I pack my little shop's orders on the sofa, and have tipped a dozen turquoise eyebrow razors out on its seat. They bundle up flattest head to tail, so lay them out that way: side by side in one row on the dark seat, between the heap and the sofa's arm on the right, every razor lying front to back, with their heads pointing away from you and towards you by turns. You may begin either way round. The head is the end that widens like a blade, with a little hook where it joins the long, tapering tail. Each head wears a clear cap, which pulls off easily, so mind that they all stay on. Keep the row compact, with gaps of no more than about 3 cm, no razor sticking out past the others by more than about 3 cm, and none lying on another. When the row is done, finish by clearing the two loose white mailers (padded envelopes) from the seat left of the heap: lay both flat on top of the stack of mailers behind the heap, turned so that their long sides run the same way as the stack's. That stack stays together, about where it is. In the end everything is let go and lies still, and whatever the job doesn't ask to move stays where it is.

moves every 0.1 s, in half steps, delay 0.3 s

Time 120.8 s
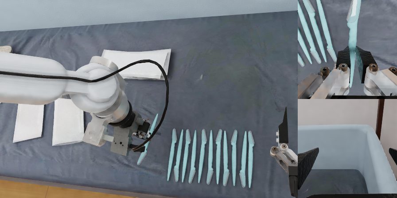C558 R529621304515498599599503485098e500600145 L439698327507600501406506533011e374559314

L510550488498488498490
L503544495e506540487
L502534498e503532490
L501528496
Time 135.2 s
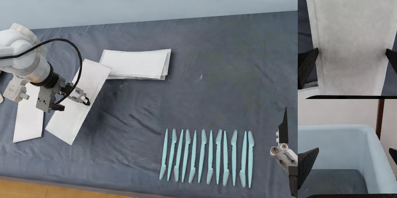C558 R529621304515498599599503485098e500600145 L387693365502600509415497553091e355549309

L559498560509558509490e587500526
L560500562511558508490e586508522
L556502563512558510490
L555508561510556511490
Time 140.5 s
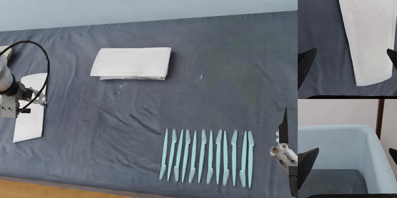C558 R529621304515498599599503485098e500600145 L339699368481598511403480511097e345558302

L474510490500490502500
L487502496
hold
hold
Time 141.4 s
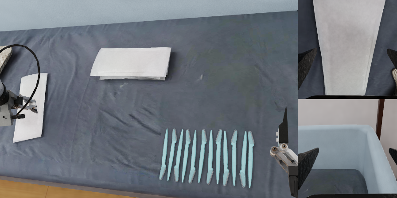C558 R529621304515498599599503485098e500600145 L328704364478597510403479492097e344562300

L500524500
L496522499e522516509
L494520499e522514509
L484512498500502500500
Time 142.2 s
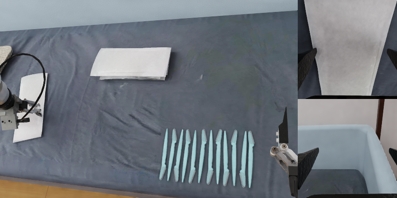C558 R529621304515498599599503485098e500600145 L326711365480597510402480492097e350569302

L488508498500500484500
L490508497500500486500
L494508499502500486500
L498506498501500492500
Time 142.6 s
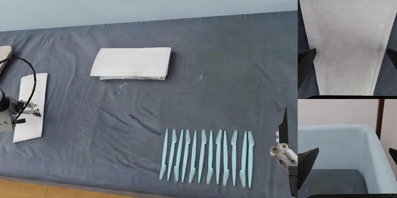C558 R529621304515498599599503485098e500600145 L326713365489599510401490492097e349571300

L493502497
hold
hold
hold
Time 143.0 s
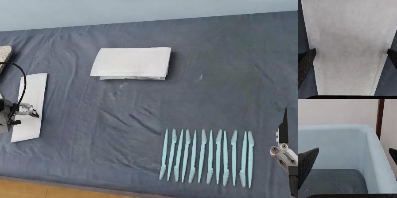C558 R529621304515498599599503485098e500600145 L324714365499599511400500492097e349575299

L502500500500500500481
L502500500500500500481
L502500500500500500486
L502500500500500500487
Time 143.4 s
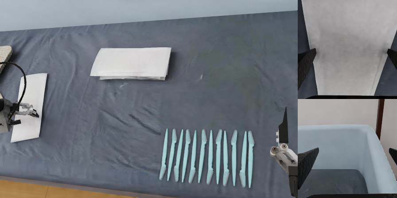C558 R529621304515498599599503485098e500600145 L324714365499599511400500492094e349575299

L502500500500500500487
hold
hold
L504478499
L508456501
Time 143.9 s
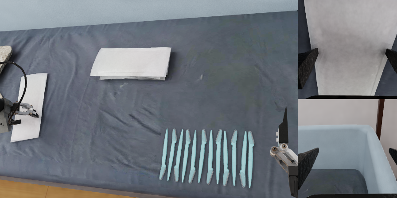C558 R529621304515498599599503485098e500600145 L324714365499599511400499492091e348574299

L524430511
L540418514
L555422518
L557430516
L548446513
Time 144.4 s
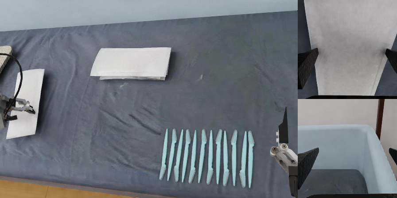C558 R529621304515498599599503485098e500600145 L327705365498599511400499492091e344564299

L542456514e505456509
L523476507e507472509
L505490503
hold
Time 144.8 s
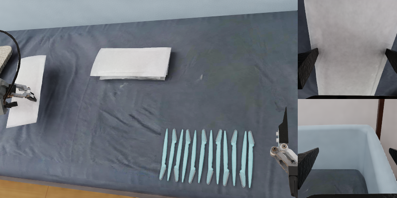C558 R529621304515498599599503485098e500600145 L337692368499599511400500492091e340552299

hold
hold
hold
hold
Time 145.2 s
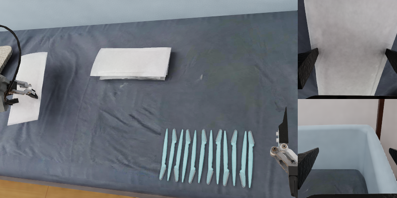C558 R529621304515498599599503485098e500600145 L339690369499599511400500492091e341549300

hold
L521498507502490500490
L544496514502482498490
L584494522503474495490
L603492527505466495490
L623494529505462493490
L626494530505458493490
L630498530505458493490
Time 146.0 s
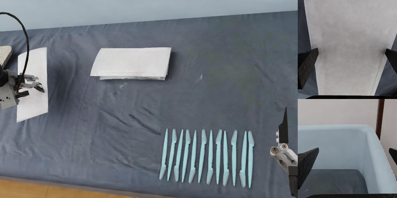C558 R529621304515498599599503485098e500600145 L348689372497599513403500475091e343550302

L629500528505458493490
L629500528505458491490
L627502528507458491490
L624504531507456493490
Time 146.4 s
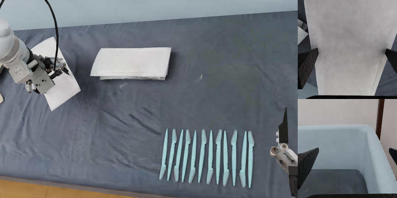C558 R529621304515498599599503485098e500600145 L369688378496599516414505449091e350551306

L625506528505458491490e565550517
L628508530507458491490e571554514
L626512530506456489490
L619514525505460489490
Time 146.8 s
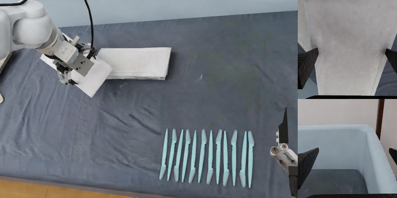C558 R529621304515498599599503485098e500600145 L396687385495598520439513422091e363557311

L609516527507462491490
L592522521505468493490
L583526516503472493490
L557532514503478495490
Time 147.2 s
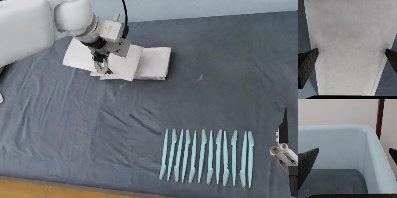C558 R529621304515498599599503485098e500600145 L420689392494597523467520408091e379567313

L538538509503486495490
L514536502502494498490
L506530499
L502518500
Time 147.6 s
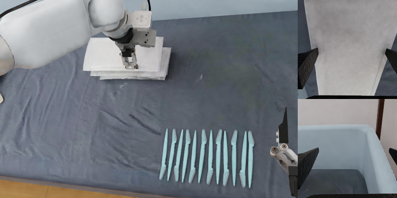C558 R529621304515498599599503485098e500600145 L434694395494597525485524404091e395575312

L502508498
L502504498
hold
hold
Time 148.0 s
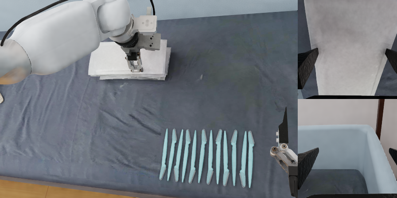C558 R529621304515498599599503485098e500600145 L435698396494597525487524404091e400579310

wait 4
L500500500500500500514
L500500500500500500507
L500500500500500500506
hold
hold
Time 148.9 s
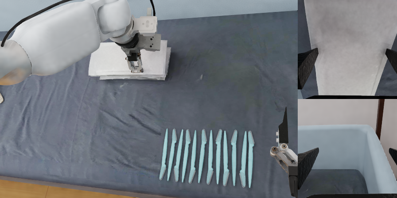C558 R529621304515498599599503485098e500600145 L435699395494597525487524404093e400579310

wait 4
L501480496
L503460490
L493436483
L484424474
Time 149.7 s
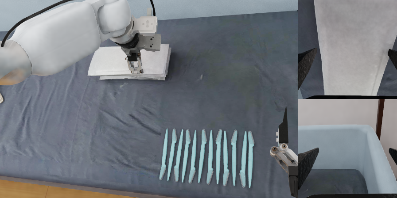C558 R529621304515498599599503485098e500600145 L435698395494597525487524404097e399578311

L456430462
L434442451
L422460449
L425470454
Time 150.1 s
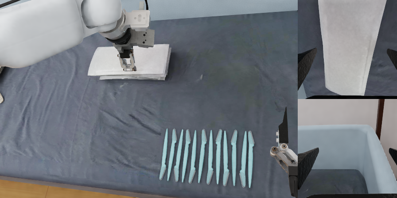C558 R529621304515498599599503485098e500600145 L432687391493596525487524404097e384570313

L434480461
L441484468
L454488474
L461490481
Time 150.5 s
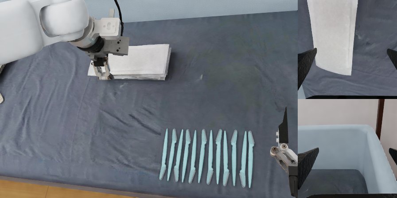C558 R529621304515498599599503485098e500600145 L418679381494597525487524404097e364562311

L476494489
L490496497
hold
hold
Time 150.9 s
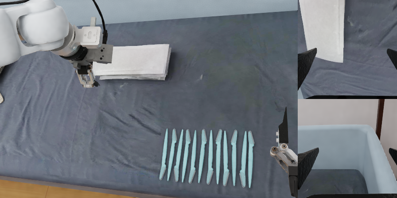C558 R529621304515498599599503485098e500600145 L410677377494597525487524404097e355559308

hold
hold
hold
hold
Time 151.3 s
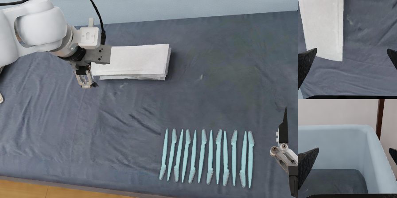C558 R529621304515498599599503485098e500600145 L409677376494597525487524404097e354558307

hold
hold
hold
hold
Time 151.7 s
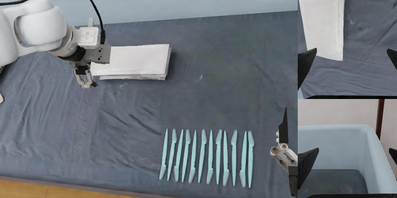C558 R529621304515498599599503485098e500600145 L409677377494597525487524404097e354558307

hold
hold
hold
hold
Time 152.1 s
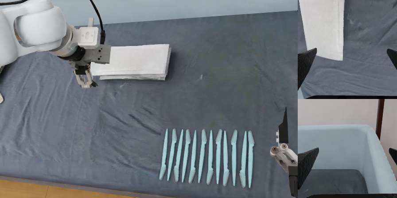C558 R529621304515498599599503485098e500600145 L409677377494597525487524404097e354558307

done
